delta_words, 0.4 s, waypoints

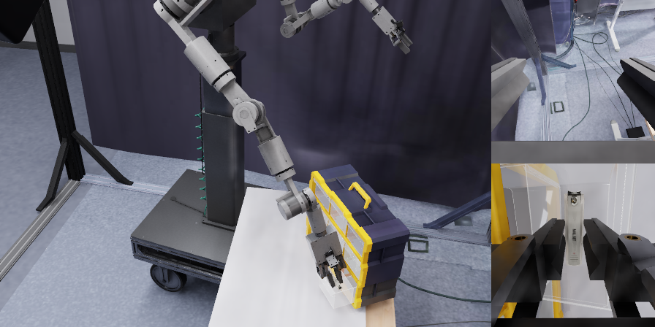R 292 1285 1203, 30 95 -6, -91 27 -31, 15. L 687 851 2100, 69 67 -28, -36 -1 -93, 74. Base. Camera 1381, 0 56 83, 100 0 0

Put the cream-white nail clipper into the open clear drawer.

R right 0 tipaway 0 open 15 L up 1 B500500500
